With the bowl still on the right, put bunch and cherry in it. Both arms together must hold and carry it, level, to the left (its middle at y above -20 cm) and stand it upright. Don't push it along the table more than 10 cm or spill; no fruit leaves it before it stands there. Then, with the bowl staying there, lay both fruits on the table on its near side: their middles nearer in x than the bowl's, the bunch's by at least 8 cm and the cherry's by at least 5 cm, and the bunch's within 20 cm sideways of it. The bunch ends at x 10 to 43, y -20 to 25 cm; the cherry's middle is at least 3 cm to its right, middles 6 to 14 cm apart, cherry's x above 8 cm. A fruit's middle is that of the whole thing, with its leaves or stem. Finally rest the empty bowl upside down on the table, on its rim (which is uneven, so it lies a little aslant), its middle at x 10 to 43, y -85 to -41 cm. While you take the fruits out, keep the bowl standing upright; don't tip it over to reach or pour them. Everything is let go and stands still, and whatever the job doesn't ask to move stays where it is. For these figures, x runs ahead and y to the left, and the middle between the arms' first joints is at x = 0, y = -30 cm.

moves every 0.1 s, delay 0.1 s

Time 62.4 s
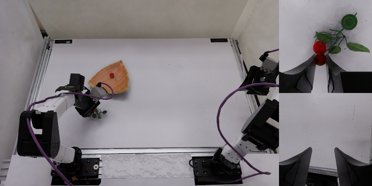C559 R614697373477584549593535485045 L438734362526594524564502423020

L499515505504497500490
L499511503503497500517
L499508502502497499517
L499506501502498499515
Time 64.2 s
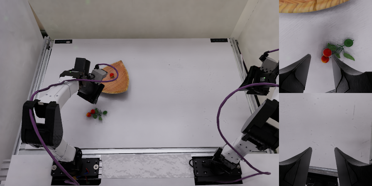C559 R614697373477584549593535485045 L443724378517594529587499451044

L515497544500468498500
L515497544500468498500
L515497544500468498500
L516498544500468498500
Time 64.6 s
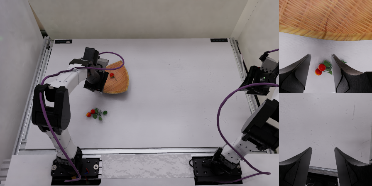C559 R614697373477584549593535485045 L448724392510595531597498476044

L516498543499469498500
L515498542499469498500
L513498539499470498500
L512498533499473499500
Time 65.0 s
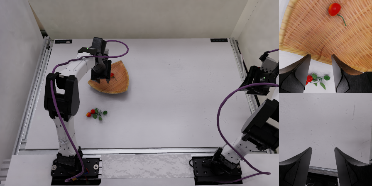C559 R614697373477584549593535485045 L454724406504595531600495501044

L509499525498476499500
L505499515499483500500
L503499511499485500500
L503498510499487501500
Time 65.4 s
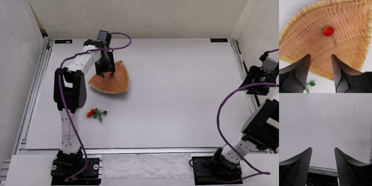C559 R614697373477584549593535485045 L457724413500596529598494518044

L504497514500488501500
L504498513501489501500
L503500509500490501500
L503500508500491501500
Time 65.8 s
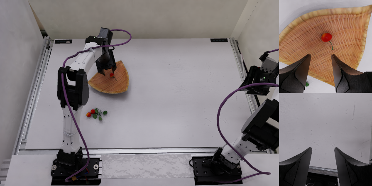C559 R614697373477584549593535485045 L457724416498596528596494527044

L503499510501492501500
L503499510501492501500
L501499507501493501500
L501499505501495501500
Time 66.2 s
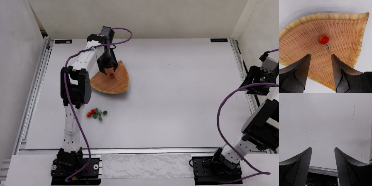C559 R614697373477584549593535485045 L459724419497596527595494532044

L500499503502496501500
L499499503502497502500
L499499504502497502500
L499499504502497502500
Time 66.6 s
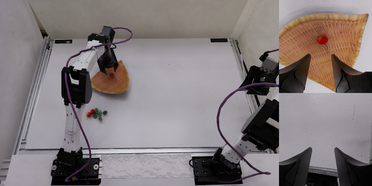C559 R614697373477584549593535485045 L459724418496596527594494533044

L500498504503497501500
L500499504503497501500
L500499504503498501500
L500499504503498501500
L500499504503498501500
L500499504503498501500
L500499504503498501500
L500499504503498501500
L500499504503498501500
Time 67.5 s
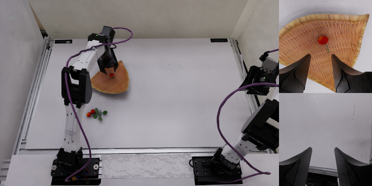C559 R614697373477584549593535485045 L459724419496596527594495533044

L500499503
L500498501
L500497501
L500498500
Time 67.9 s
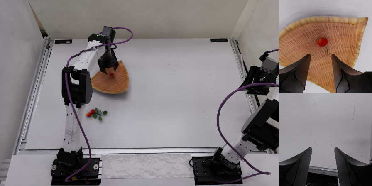C559 R614697373477584549593535485045 L459724419495596528594495534044

L499498500
L499498500
L499497500
L500497500
L500497500
L499497500
L500497500
L499507503497493498500
L499517507493486495500
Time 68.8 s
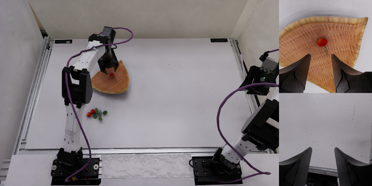C559 R614697373477584549593535485045 L459725419495596528594495535044

L499525508492484494500
L498531504491485494500
L495528496492490496500
L497518497496494497500
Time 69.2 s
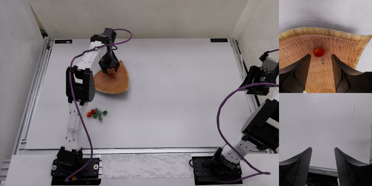C559 R614697373477584549593535485045 L459733422495598521588495547044

L499513499498496497500
L499516499499498497500
L499517499499498498500
L499522499
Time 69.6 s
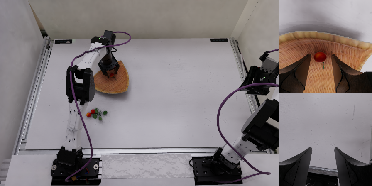C559 R614697373477584549593535485045 L459735422496598521587494549044

L499520499499499499490
L499519499498499499490
L498519499498499499470
L495519497497499501477
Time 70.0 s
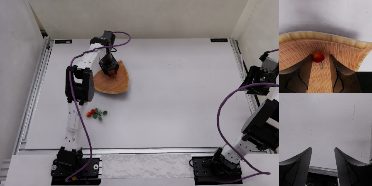C559 R614697373477584549593535485045 L461735423498597523587490549028

L494519496496499502484
L494519495496499502489
L493519495496499502489
L494519495496499502489
L494507495496499502490
L494495495496499502490
L494477495496499502490
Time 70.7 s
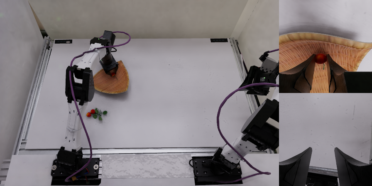C559 R614697373477584549593535485045 L461735422498597523587490549024

L494460496496499502490
L495464496497499501490
L494479492496499501490
L492500485493499502490
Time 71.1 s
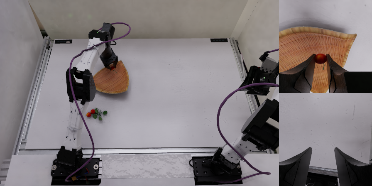C559 R614697373477584549593535485045 L461724425498597526587489548024

L493506486493499502490
L494505491495499501490
L494505493496499501490
L495505494496499501490
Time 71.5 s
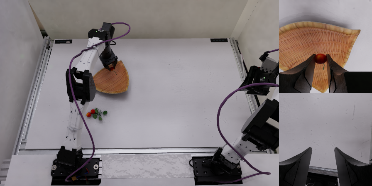C559 R614697373477584549593535485045 L461724423498597523587491549024

L495505494496499501490
L495505494496499501490
L495504495497499501490
L495504496
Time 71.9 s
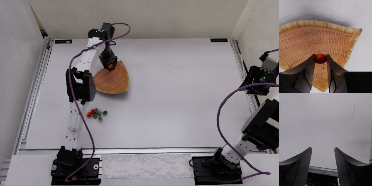C559 R614697373477584549593535485045 L460724423497598522587492549024

L495504497
L495505497
L495504497
L495504497
L495504497
L495504497
L495504497
L495504497
L495504497
L495504497
L495504497
L496504497
L496504498
L497502499
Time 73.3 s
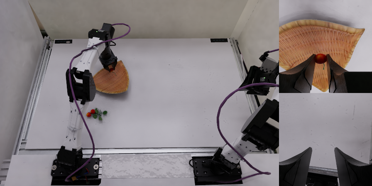C559 R614697373477584549593535485045 L460725422497598520587493549024

L497501500
L497501500
L500496486500504500490
L502492471500509500490
L505484460500513500490
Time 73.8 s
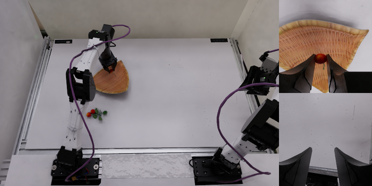C559 R614697373477584549593535485045 L458730416495599512587498549024

L509466478508513497490
L514457487513515495490
L517463480512517495490
L516474465507519496490
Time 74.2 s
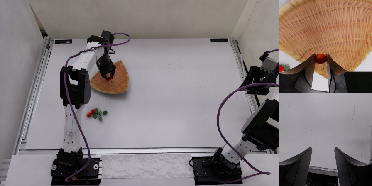C559 R614697373477584549593535485045 L458725406496599514591498540024

L514479473506516496490
L515479475507516496490
L515481473508517495490
L513484462506519496490
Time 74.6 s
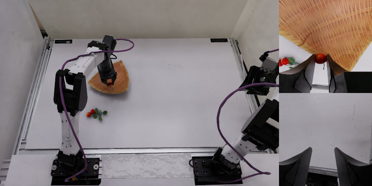C559 R614697373477584549593535485045 L461723395498599515596498528024

L512483472506516496490
L514482475507516495490
L515486473507517495490
L514491460504519496490
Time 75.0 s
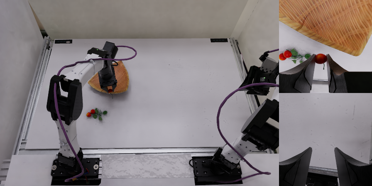C559 R614697373477584549593535485045 L462722385500599516599497515024

L513489470504516496490
L514490472505517495490
L514496470505518495490
L512503460504519495490
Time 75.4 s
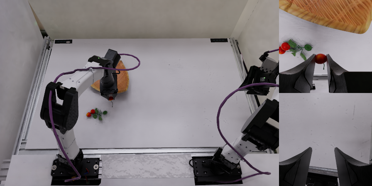C559 R614697373477584549593535485045 L464722374503599515600497502024

L513511462504521495490
L515517470505521494490
L515525476505521494490
L512518487505516494490
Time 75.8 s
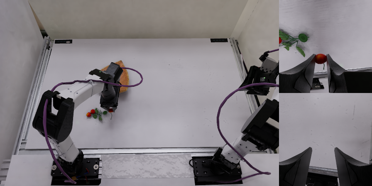C559 R614697373477584549593535485045 L465729360505599513599497484024

L511516497505511494490
L512515507506507493490
L511515507506505494490
L509515504504504495490
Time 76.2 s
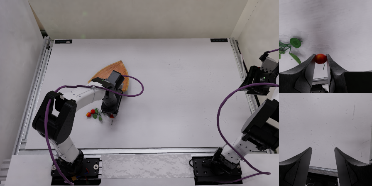C559 R614697373477584549593535485045 L466735359508599515598496478024

L508514502502504496490
L508513502502504496490
L507509500501504497514
L506506499501504497514
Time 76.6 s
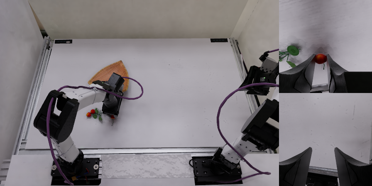C559 R614697373477584549593535485045 L467738359509598516597495478024

L506503499501504497512
L506502499500504497500
L505502498500504497500
L505502497500504497500
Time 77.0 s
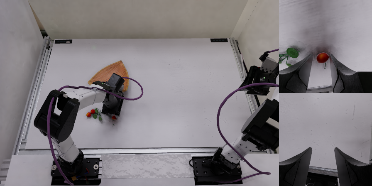C559 R614697373477584549593535485045 L467738360509598517597495478036

L505502497500504497500
L505488497501505499513
L505473498502506500513
L506463499506510505509
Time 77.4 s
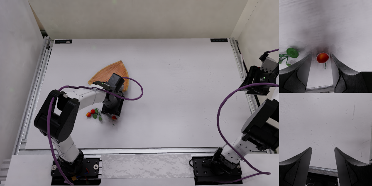C559 R614697373477584549593535485045 L466738359508598515597495478049

L507455504512513508500
L507454506516516511500
L503459506517516514500
L502466510517515516500
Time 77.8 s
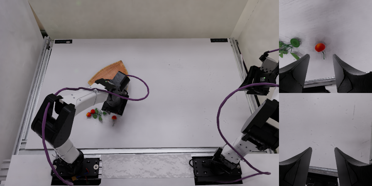C559 R614697373477584549593535485045 L470728359502597525594507465049

L503470514518515517500
L506473519518515516500
L508475522519515516500
L511479525519515516500
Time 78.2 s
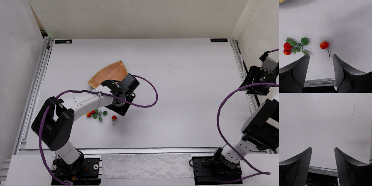C559 R614697373477584549593535485045 L471722362492592539585527455049

L513484527518515517500
L516488531519515517500
L519489534519515517500
L522487535520515516500
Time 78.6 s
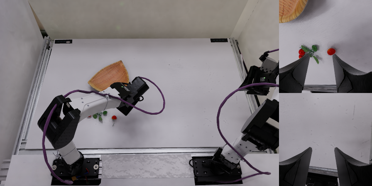C559 R614697373477584549593535485045 L474721367483584552571547448049

L524486536521515515500
L524485535521515513500
L522485532519513512500
L520485529517511510500
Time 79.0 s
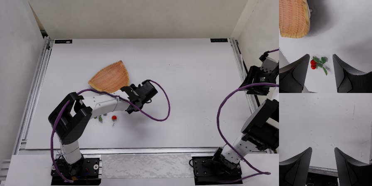C559 R614697373477584549593535485045 L480721375480573566555564446049

L515486522513508507500
L514486519512507505500
L514486517511506504500
L514487516511506504500
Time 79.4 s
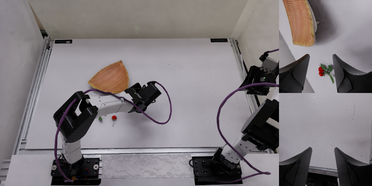C559 R614697373477584549593535485045 L482720379480565573547572449049

L513490514510506505500
L513491513509506505500
L513491513509506504500
L510492510507504503500
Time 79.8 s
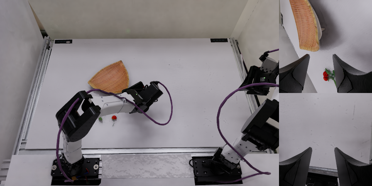C559 R614697373477584549593535485045 L484719382480560577541577450049

L508493507506503502500
L506493504505502501500
L505494503504502500500
L505495503504501500500
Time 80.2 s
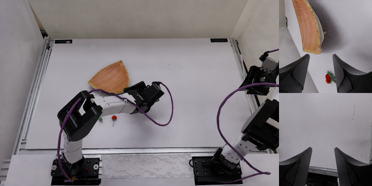C559 R614697373477584549593535485045 L485718383481558579539578451049

L504495502504501500500
L504495502503501500500
L504496502503501500500
L504496502503501500500
L504496501503501500500
L504496501503501500500
L504496501503501500500
L504496501503501500500
L504496501503501500500
L503496502
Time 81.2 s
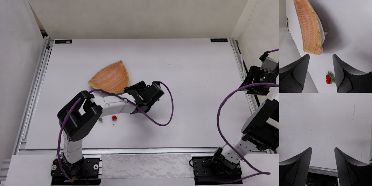C559 R614697373477584549593535485045 L486718384481557580539579453049

L502497501
hold
hold
hold
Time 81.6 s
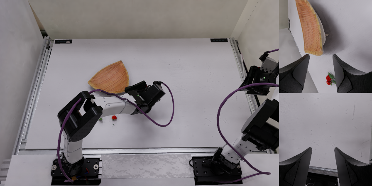C559 R614697373477584549593535485045 L487717384482556581538580453049

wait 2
L495505508500498500500
L490511515500496500500
L486515520500495500500
L483518523499495500500
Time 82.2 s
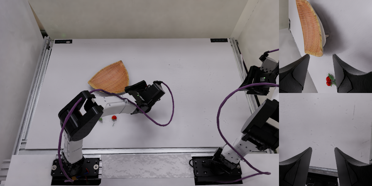C559 R614697373477584549593535485045 L485719387480556581539580454049

L484516521500497500500
L487516519
L488517517
L489518517
